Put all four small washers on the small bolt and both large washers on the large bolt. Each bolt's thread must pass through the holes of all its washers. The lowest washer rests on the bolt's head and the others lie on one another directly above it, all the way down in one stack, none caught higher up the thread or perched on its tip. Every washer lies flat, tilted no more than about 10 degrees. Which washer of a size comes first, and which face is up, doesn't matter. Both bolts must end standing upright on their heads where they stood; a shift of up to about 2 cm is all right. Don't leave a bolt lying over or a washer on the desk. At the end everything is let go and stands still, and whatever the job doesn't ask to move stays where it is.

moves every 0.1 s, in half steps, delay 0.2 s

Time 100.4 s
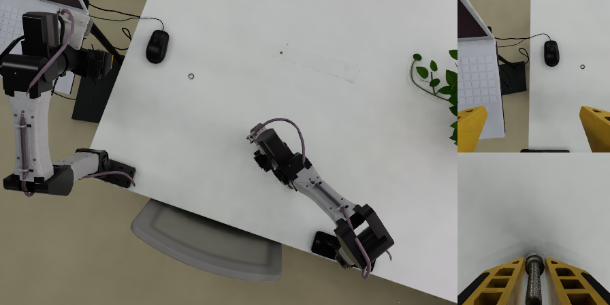C585 R525806279476592531579500562018 L412735334516587546595500468094

R498494500
R498496500
R498496500
R498496500
R498496500
R498496500
R498496500
R498496500
R498496500
R500496500
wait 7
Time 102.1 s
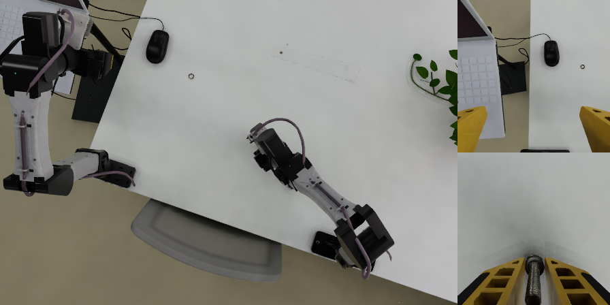C585 R525806279475592532579500562018 L412735334516587546595500468094

hold
hold
R500500500500500500520 L518512502500506500467
R500500500500500500520 L537522504500512500467
R491476511504500504516 L563544505502520500485
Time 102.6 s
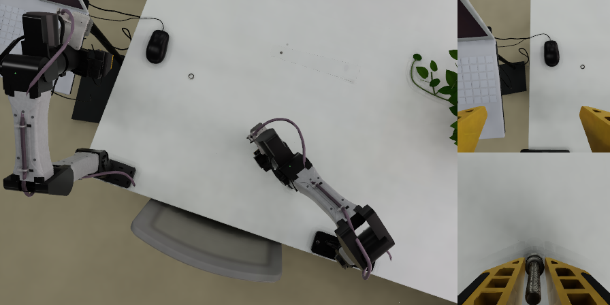C585 R525806279475591532579500562021 L412735334516587547595500468077

R482452522511500509500 L577558504502524500500
R482430522511500509500 L593572502502526498500
R484416520509500507500 L599578503502526498500
R486392520509500505500 L603586501502524498500
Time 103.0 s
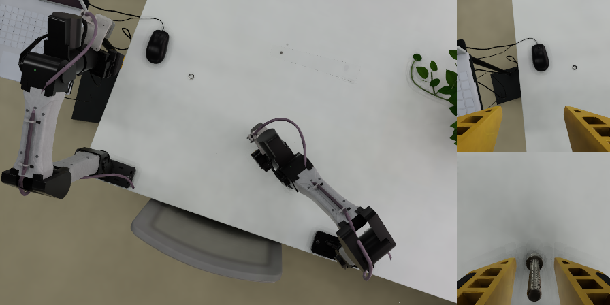C585 R525803280474591533579500562037 L426744337524586546588500453062

R486372520509498505500 L601590501502520500500
R490346521509498507500 L597598504500516500500
R494330521511498507500 L593608506498512500500
R508324515511498509500 L587618507496508500500
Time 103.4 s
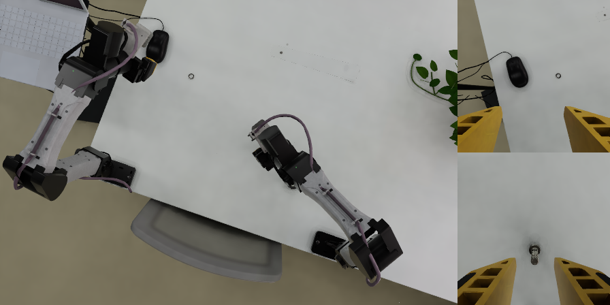C585 R525786279475591533579500562037 L446757338535582545578500438062

R520326514511500509500 L583622505496506502500
R541334510509502507500 L573630502496504502500
R553342506509504507500 L564636501498502502500
R574358498509508507500 L544636499
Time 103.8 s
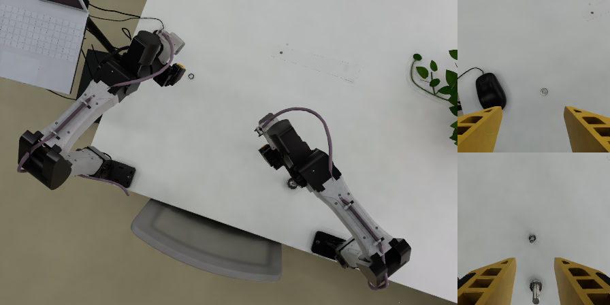C585 R530759279475590535580500560037 L463774340542580544573500432062

R588368493511512507500 L528634497494496505500
R609390486509518505500 L508616495494494505500
R621408483509522505500 L495602492496494504500
R633436480508528503500 L491580493496494504500
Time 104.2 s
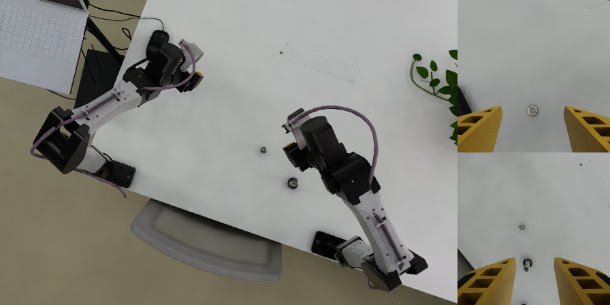C585 R546738277477589539586499551037 L471794341543579544572499430062

R636454477506532503500 L489566493496496504500
R640474471504536502500 L489550493496496504500
R643492468502540500500 L491538493496496504500
R644508474498544500500 L491528495496496504500
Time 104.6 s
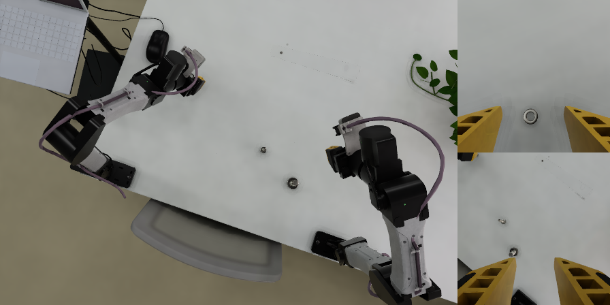C585 R571728272486587548595499530037 L471804341543579544572499431062

R645514482496548500500 L491522495
R639518485494548503500 L493518495
R635522481494548503500 L493518495
R612522478496540502500 L493518495
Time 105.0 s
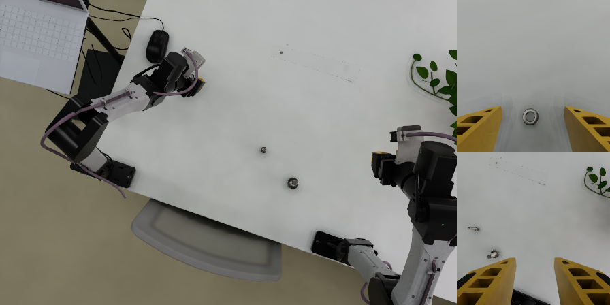C585 R598728267503586550600498497037 L471805340543579544573499431062

R594520476498534502500 L493518495
R570520478500524502500 L493514495
R556522482500518502500 L496508498
R535524490500510502500
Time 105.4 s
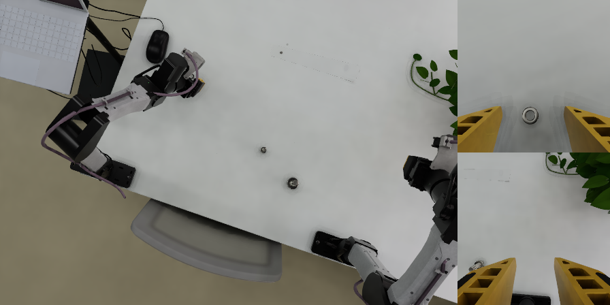C585 R616731262516587547596498472037 L470807340541580544573499432062

R522526496
R510520501
R504512504
R503506508
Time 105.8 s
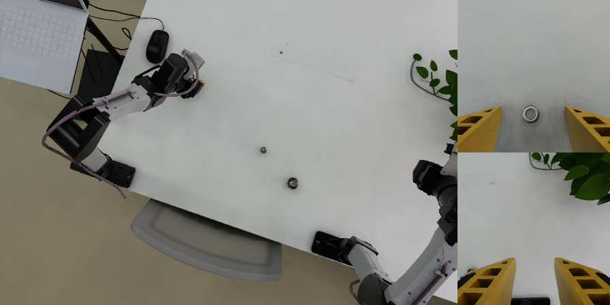C585 R621734260519587546594498465037 L470807340541580544574500432062

R503504508
R503504508
R501504506
R501506506
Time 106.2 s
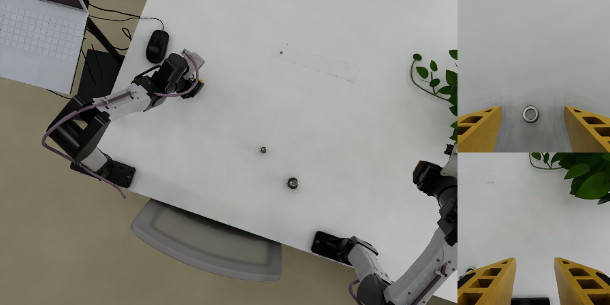C585 R621735260518587547594499466037 L470807340541580544574500432062

R503506506
R502506504
R502506502
hold
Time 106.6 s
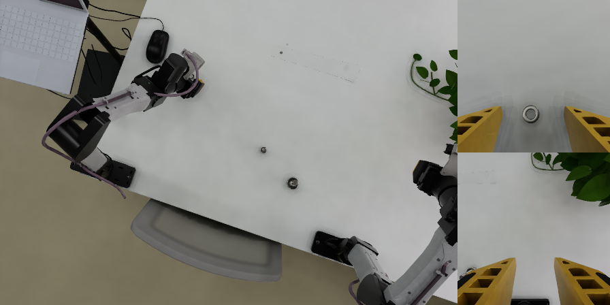C585 R621735260517587547595499468037 L470807340541580544574500432062

hold
hold
hold
L500504500500500500476
L498508502498500500476
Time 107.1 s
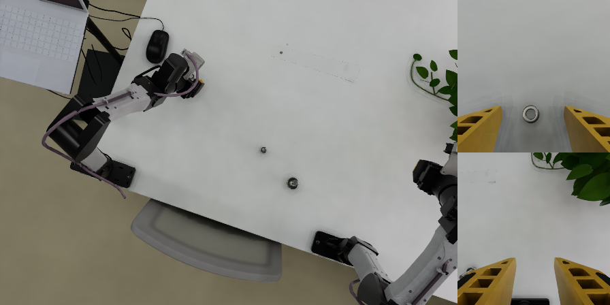C585 R621735260517587547595499468037 L470807340541580544574500432056

L496512502498498502488
L496512500
L498510500498500502500
L498512498
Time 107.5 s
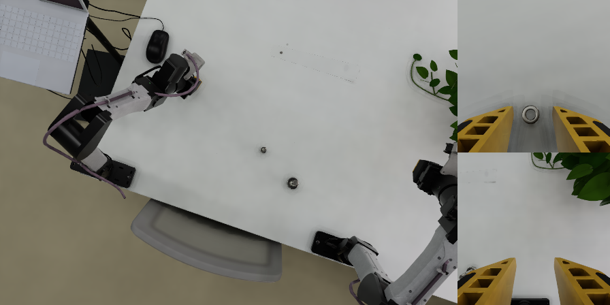C585 R621735260517587546595499468037 L470809340540581543574500432038

L498512498496500502500
L498510498
L498508498
L498510498496500502500
